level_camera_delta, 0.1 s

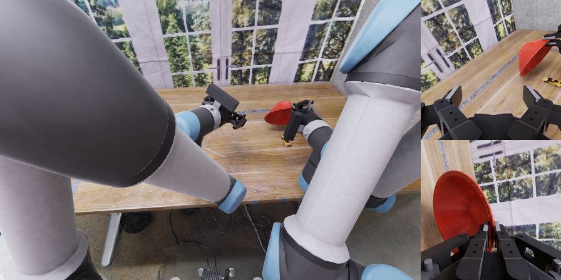R 313 453 597, -4 20 98, 13 -97 20, 7. L 73 411 548, 50 37 78, 75 26 -60, 85. Camera 623, -1 72 69, 100 1 0

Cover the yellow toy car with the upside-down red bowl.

R505508503503502489493 L491497494487491501501
